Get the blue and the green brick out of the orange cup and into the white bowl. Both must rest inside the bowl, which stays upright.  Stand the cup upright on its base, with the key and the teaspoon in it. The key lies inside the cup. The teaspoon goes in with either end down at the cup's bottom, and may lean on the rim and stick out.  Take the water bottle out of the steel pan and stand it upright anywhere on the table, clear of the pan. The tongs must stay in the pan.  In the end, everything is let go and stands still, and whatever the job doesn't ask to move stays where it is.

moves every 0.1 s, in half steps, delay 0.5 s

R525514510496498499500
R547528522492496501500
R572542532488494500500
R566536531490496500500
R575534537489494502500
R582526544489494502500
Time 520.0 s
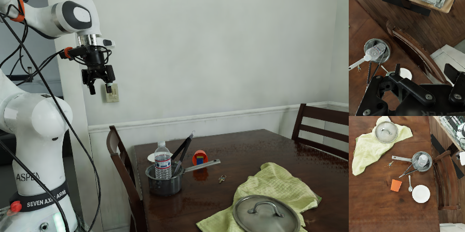C512 R426523459508600497412508547089e379453350

R593522550487492502500
R574514541489494502500
R577514546489494502500
R583514549488492500500
R595514551488492500500
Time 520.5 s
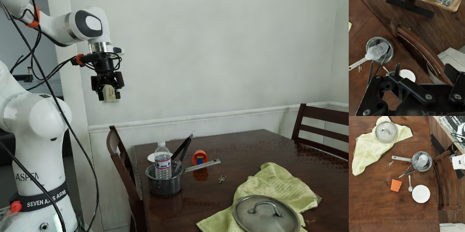C512 R434530462508599492411510545089e383449357

R578510544490494500500
R581512546489494502500
R587510547489492502500
R597510551488492500500
R580506542490494500500
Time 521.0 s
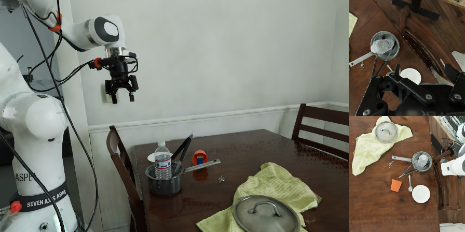C512 R446534468508599486410513542089e391444371

R582508542489494502500
R586506543487492502500
R596504545486492502500
R577500535487494502500
R581500538487494504500
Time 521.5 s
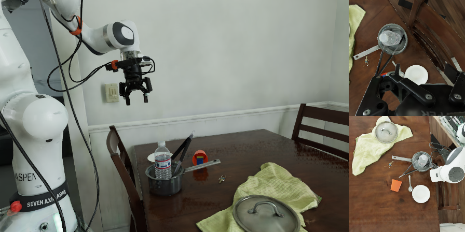C512 R459537474508598480409515538089e400442384

R585498539485494504500
R596496543484494501500
R579496536487494502500
R583498538487494502500
R586496541485494504500
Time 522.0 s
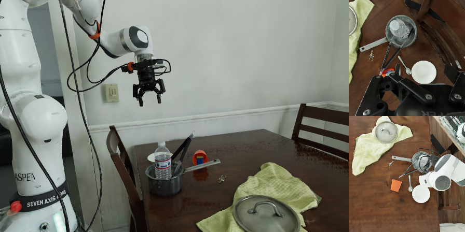C512 R472540481508596475408517534089e411443396

R596492545486494502500
R579492538487494502500
R581504538487494502500
R585512539485494504500
R594518542483494503500
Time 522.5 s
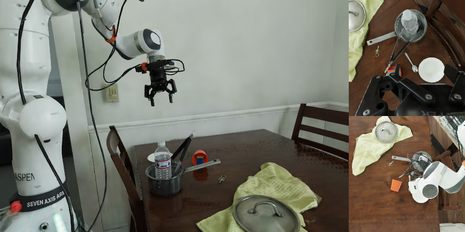C512 R486541487509594468406519530089e422447407

R575514535487494502500
R571530534486494502500
R567542534484494501500
R569552534482492501500
R556538530486494500500
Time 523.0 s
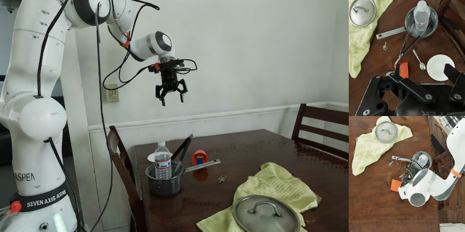C512 R498542493509592462405520526089e431454417

R550550527488494500500
R545556524486494500500
R545564522486492500500
R537548519488494500500
R537554519488494498500
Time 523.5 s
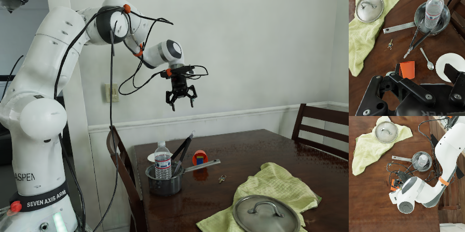C512 R509550497509589455404520521089e440465428

R539558519486494498500
R541568519484492497500
R536550516488494498500
R536558516488494498500
R536562516488494498500
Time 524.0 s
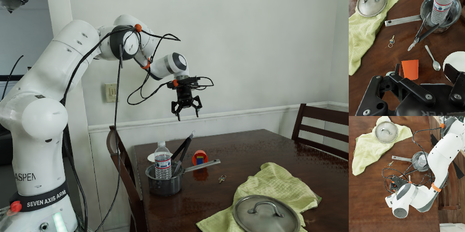C512 R514563500509586450404520517089e446477436

R538564517488494498500
R532552514490494498500
R526548513492496499500
R523538510494496497500
R519530509496496497500
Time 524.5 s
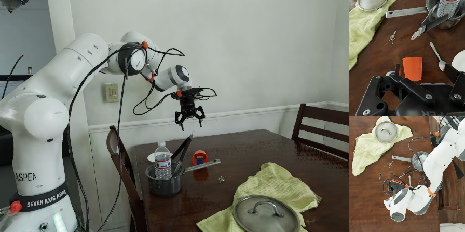C512 R519577502511583445403521513089e449491443

R517524507
R517518507
R517514505
R517512505497496495500
R517510507497496495500
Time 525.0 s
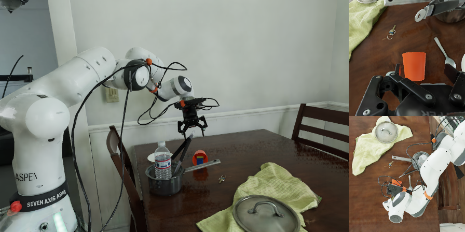C512 R521588503511581442403521511089e451502446

R517510507499496496500
R517512507
R517506505
R517500505
R517496507499496496500
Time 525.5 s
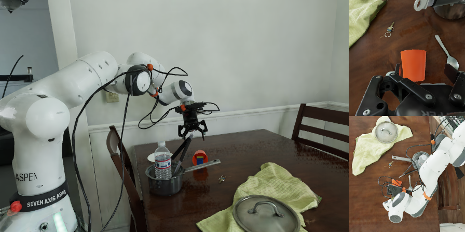C512 R521593503510580441403520511089e452506447

R517492507499496496500
R517492507499496496500
R515492505
R511494504
R506496501
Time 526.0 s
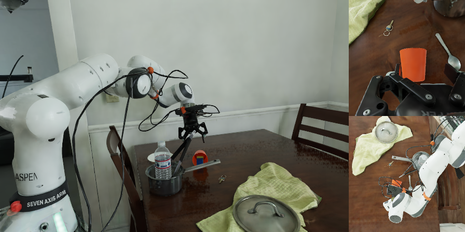C512 R521596503510580441403520511089e452509448

hold
hold
hold
hold
hold
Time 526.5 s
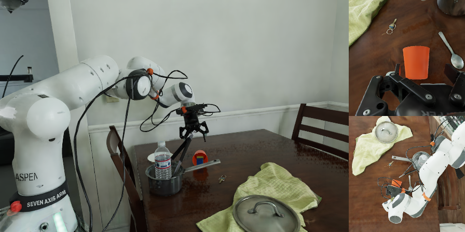C512 R524595505513580441403522509089e451511448

hold
hold
R504528489504500501500
R510552479506500499500
R513568474508502499500
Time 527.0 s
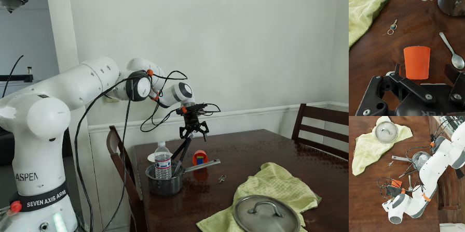C512 R524595504513579441403522509089e451512449

R509556473506502499500
R506546475506504499500
R503536480504504499500
R500532486505502497500
R500530488505502497500
R500530490505502497500
R500526490505504497500
R501524492505504497500
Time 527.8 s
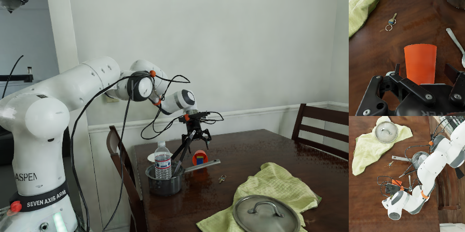C512 R526605501513580442403521509089e453512447

R501524492504504499500
R503526494506504499500
R503524494507502497500
R500520498507502497500
R498514498505504497500
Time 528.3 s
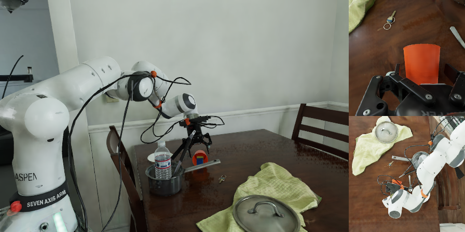C512 R527610499513580442403522508089e454512447

R498510500504504499500
R498508500504504499500
R498508500504504499500
R498508500
R496506499
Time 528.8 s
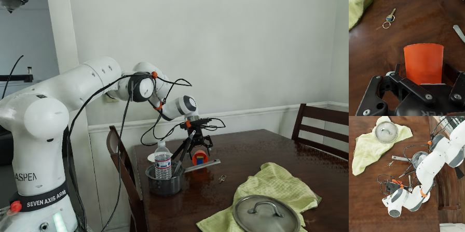C512 R527613498513580442403522508089e455512446

R496500499
R494496501
R494494501
R494494501
R496494501
R498496500
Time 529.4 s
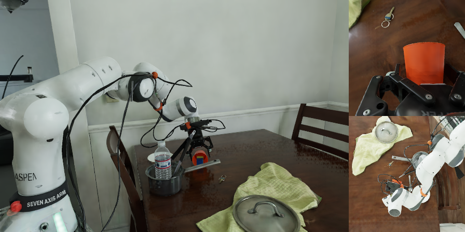C512 R528614498513581443403523510089e455512446

hold
hold
hold
hold
hold
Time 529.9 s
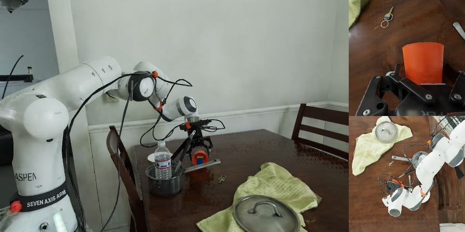C512 R527614498513581443403522510089e455511446

hold
R500500502500500500460
R500500502500500500460
R500500502500500500460
R500500502500500500460
R500500500500500500460
R500500500500500500460
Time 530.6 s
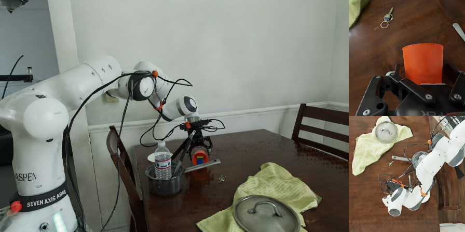C512 R527614498512581443403522510088e455511446

R500500500500500500460
hold
hold
hold
hold
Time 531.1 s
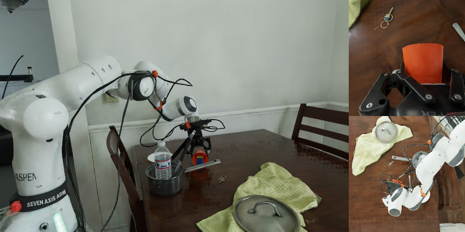C512 R527614498512581443403522510072e455511446

R500460500
R500420500
R485384508502500502490
R465360512503502505490
R437386522507504509490
R418422529508504512490
R408458531508504512490
R424484518503504509490
R424496519503506509490
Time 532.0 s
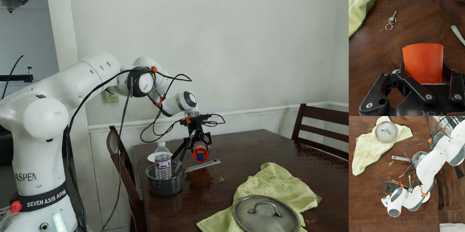C512 R528605500513582445403523512072e454506445

R423500525505508509490
R417498535509508510490
R434494529507506505490
R433492533509506506490
R429494537509506506490
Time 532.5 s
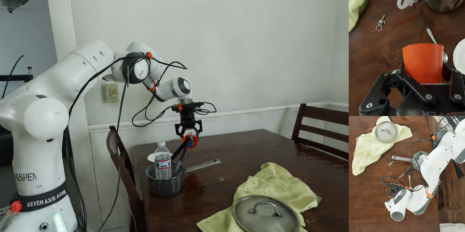C512 R515592507506587451402516515072e451495444

R424496540511508506490
R436498532510506504490
R442500529508506503490
R452502522508506503490
R458504521506504503490
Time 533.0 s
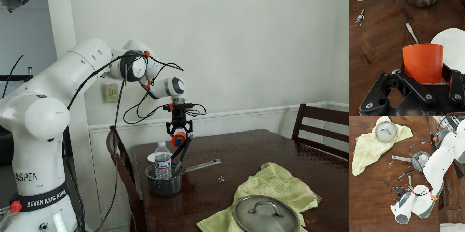C512 R501593514499590455402509520072e448492444

R465504516506504503490
R469502513504504503490
R476502512
R480500511504502501490
R482500511
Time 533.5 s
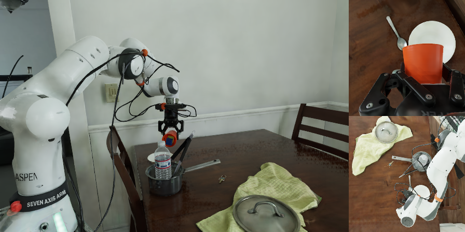C512 R489593521494592461403504524072e446490445

R482500509504502501490
R481500507
R485500506
R489498502
R494498501
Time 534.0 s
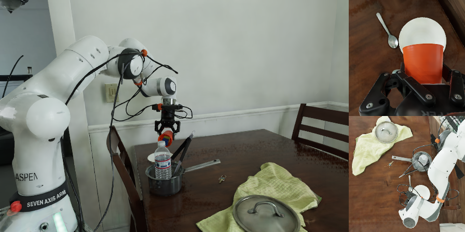C512 R484594524491593463403501525072e446490445

hold
hold
hold
hold
hold
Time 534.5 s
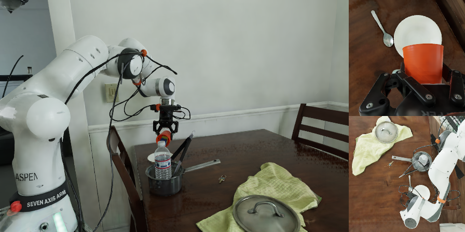C512 R482594526490593465403499526072e445489445

hold
hold
hold
R504502499
R504502499
hold
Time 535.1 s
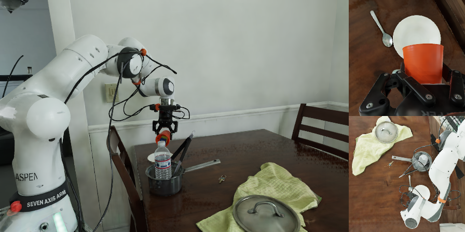C512 R481594526490593465403500526072e445489445

hold
hold
hold
R496504499515496496490
R492510497530494493490
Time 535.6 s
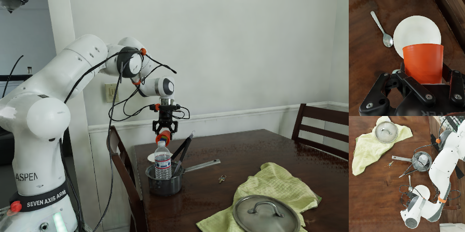C512 R481594525490593465404500526072e445489445

R486510485540490493490
R483506469544488491490
R479500458544486493490
R473498455546486494490
R471494457544488493490
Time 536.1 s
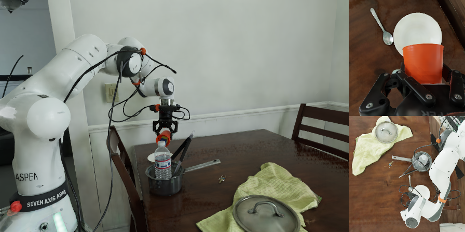C512 R482595527492595469403501526072e444487444

R472492461544490493490
R473490465544492493490
R477490470544492493490
R478490474544492493490
R480490476544492493490
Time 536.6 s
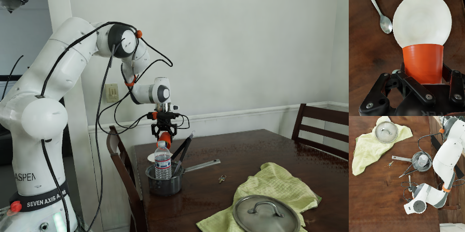C512 R482599527500600497402501522072e443472434

R481490481544492493490
R483490483544494493490
R484490487544494491490
R485492491544494491490
R486496502531492495490
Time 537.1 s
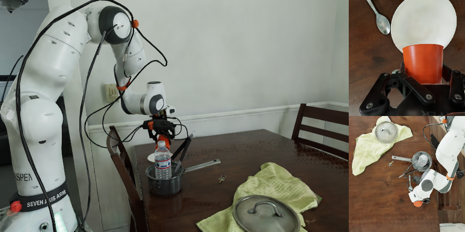C512 R480599522506596526402501521072e443463424

R485500514518492499490
R488498524510492500490
R491494531508492499490
R491494531506492501490
R489498529506492501490
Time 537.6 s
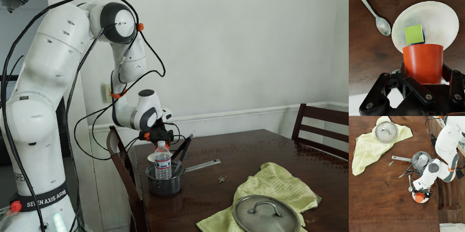C512 R479598516513585551402502522072e447463418

R494500525504492501490
R501502518504494501490
R506504513
R507504507
R504504503
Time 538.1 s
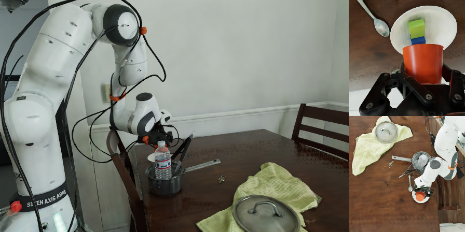C512 R478597515513583555402501521072e450464417

hold
R496498499
R496496499
R498496498
R499496496
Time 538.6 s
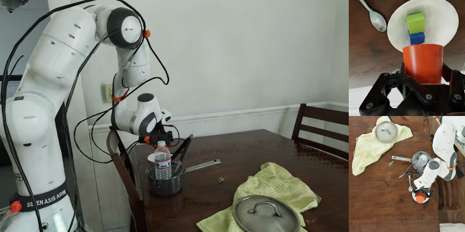C512 R478598518511582557402500518072e452466417

R501498496
R501498496
R501498496
R501498496
R502460498494498497490
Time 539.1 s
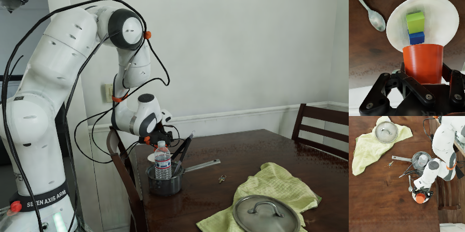C512 R478598519510581557402500517072e453466417

R506422499492494497490
R516422503481484491490
R530436503470476487490
R538462504462472483490
R538480513461466481490
R537494519461464481490
R537500522461462481490
R538504525461462481490
R540506527461462481490
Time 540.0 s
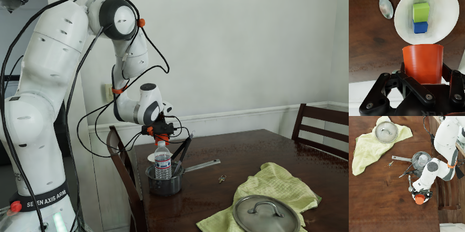C512 R480589520509585551401506508072e449460412

R542510529462462483490
R543514532462462483490
R545516534462464483490
R545518536460464483490
R543518536460464483490
